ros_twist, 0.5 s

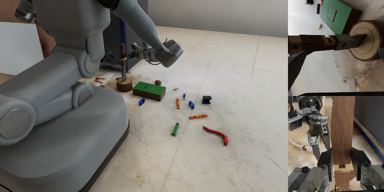R 413 4 289, 11 96 -26, 99 -12 -1, 26. L 375 81 213, 17 -82 -55, -34 47 -81, 101. Camera -670 -640 755, 76 33 -56, 40 -92 0

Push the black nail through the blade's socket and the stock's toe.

right_twist: {linear: {x: 0.001, y: -0.001, z: 0.000}, angular: {x: 0.01, y: -0.01, z: 0.00}}
right_gripper: {position: 0.043}
left_twist: {linear: {x: 0.000, y: 0.000, z: 0.000}, angular: {x: 0.00, y: 0.00, z: 0.00}}
left_gripper: {position: 0.101}
